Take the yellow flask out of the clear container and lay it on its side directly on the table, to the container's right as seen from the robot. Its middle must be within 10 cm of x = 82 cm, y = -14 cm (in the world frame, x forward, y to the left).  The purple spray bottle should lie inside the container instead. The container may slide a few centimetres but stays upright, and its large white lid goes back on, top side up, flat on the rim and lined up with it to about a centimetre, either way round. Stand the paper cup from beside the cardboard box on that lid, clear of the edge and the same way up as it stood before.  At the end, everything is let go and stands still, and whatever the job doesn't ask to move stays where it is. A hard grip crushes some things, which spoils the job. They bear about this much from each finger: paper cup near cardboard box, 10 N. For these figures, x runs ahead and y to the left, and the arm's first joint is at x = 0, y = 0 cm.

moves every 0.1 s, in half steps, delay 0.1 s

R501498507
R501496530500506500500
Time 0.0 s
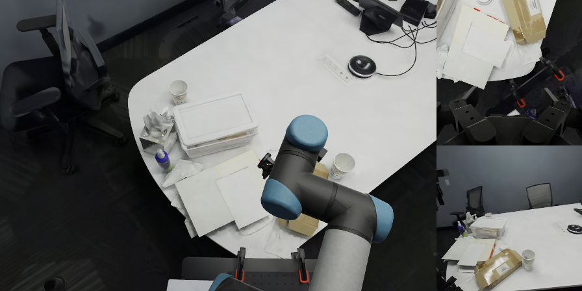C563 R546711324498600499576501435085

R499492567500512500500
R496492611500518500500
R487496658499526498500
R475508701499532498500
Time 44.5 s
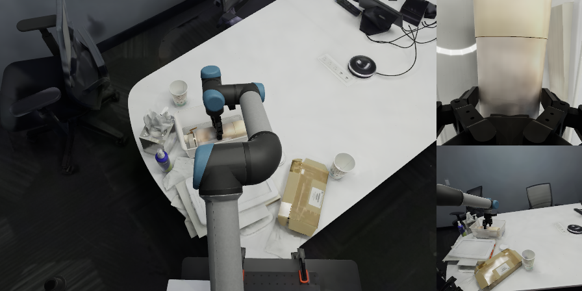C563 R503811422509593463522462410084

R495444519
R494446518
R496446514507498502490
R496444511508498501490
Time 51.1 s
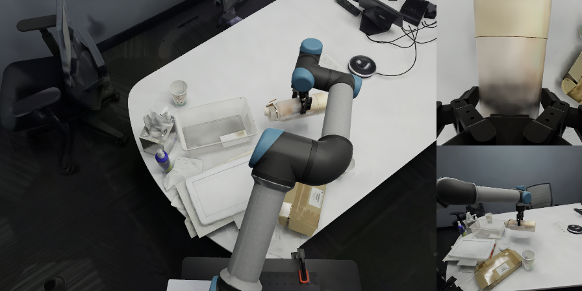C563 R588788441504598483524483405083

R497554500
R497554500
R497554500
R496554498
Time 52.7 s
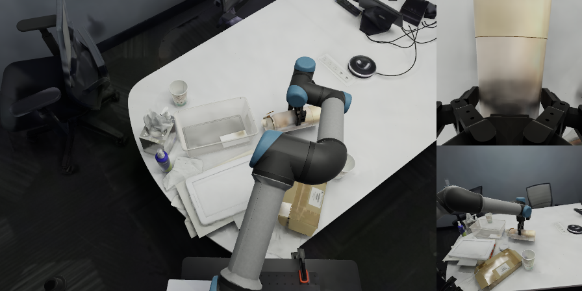C563 R588811441504598483524482405083

R497516500
R498510501500500500514
R498506501
hold
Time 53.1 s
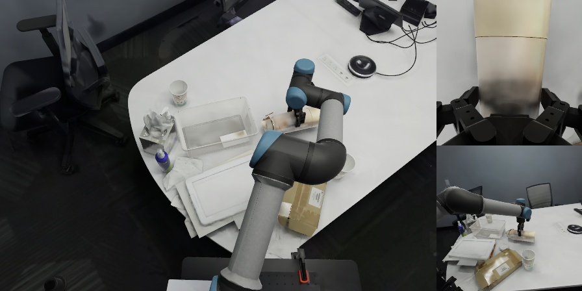C563 R588813441504598483524482405083

hold
hold
hold
hold
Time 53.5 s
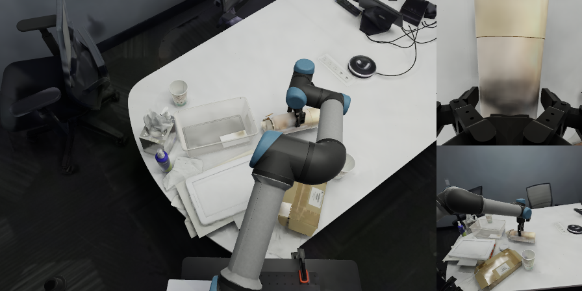C563 R588813441504598483524482405085

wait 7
R499488498
R499476498
R499464498
R500452500
R500446500
R501442502
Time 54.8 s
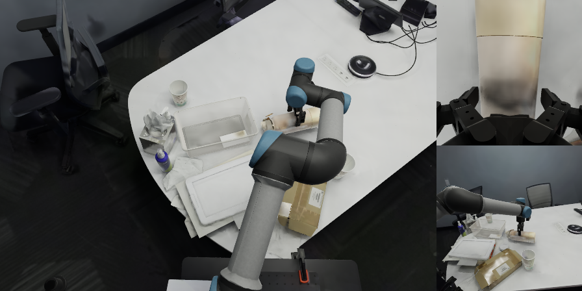C563 R587810441504598482524482405085

R501440502
R501444502
R501444502
R501442502
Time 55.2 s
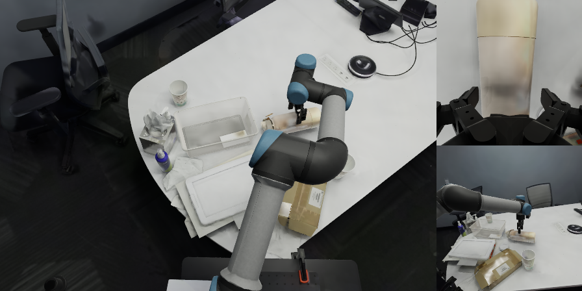C563 R587805441504598482524482405085

R502440503
R502438503
R502436503
R502436503
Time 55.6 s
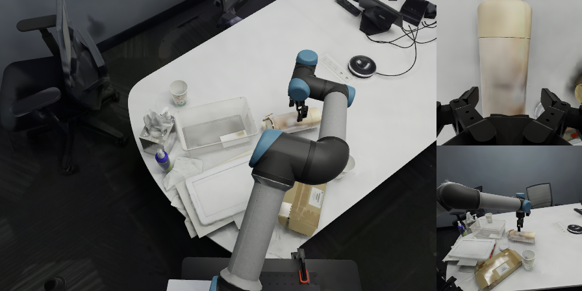C563 R587800441504598482524482405085

R502434503
R502440503
R502452503
R502464503
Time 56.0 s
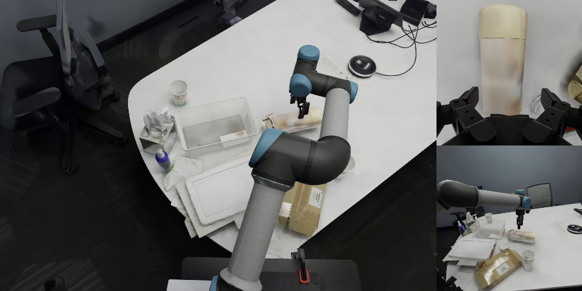C563 R587794441504598482524482405085

R502474503
R502480503
R502484503
R501490502
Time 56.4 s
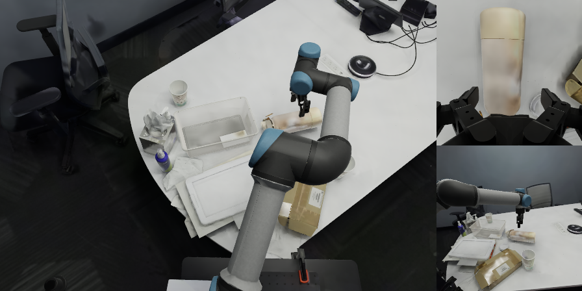C563 R587792441504598482524482405085

R501494502
hold
hold
R500504500
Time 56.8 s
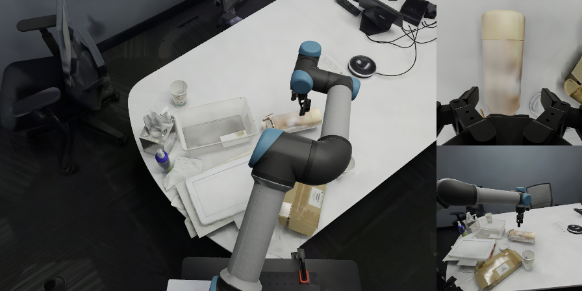C563 R587790441504598483524482405085

R500504500
R500504500
R500506500
R499506498
R499506498
R499506498
R487506500500498497500
R451502503502492493500
R395498506506482488500
R324488507509470480500
R254476498516456472500
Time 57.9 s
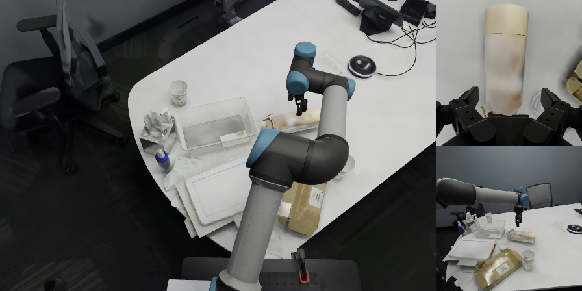C563 R582791442507598484527483405085

R288476497514462476500
R243466479519456472500
R202458453525448467500
R255462454520458474500
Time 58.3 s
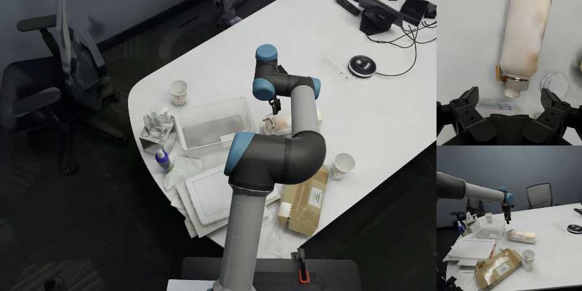C563 R555789442519598492541484410085

R211452422528450470500
R285460435521462478500
R243450397529454475500
R305458415524464481500
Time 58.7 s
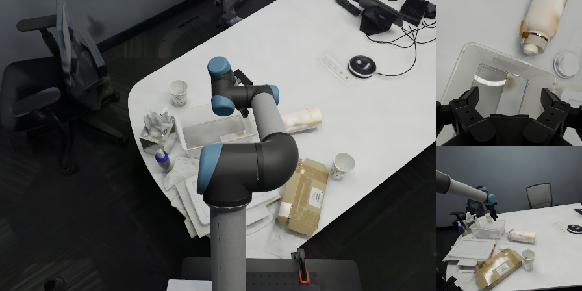C563 R520785433532595508557487419085

R261446373531456478500
R318456396523466484500
R281444349531458481500
R336454380524468486500
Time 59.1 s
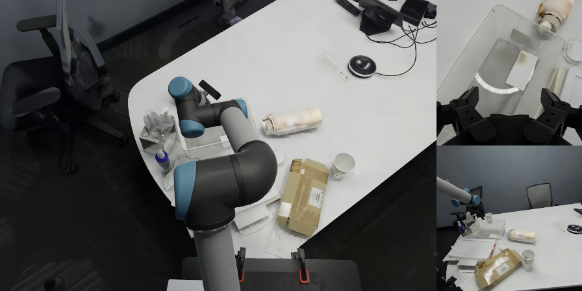C563 R497780422536591521568490427085

R309442333530460484500
R357452368524470489500
R339442326531464488500
R339434296534460488500
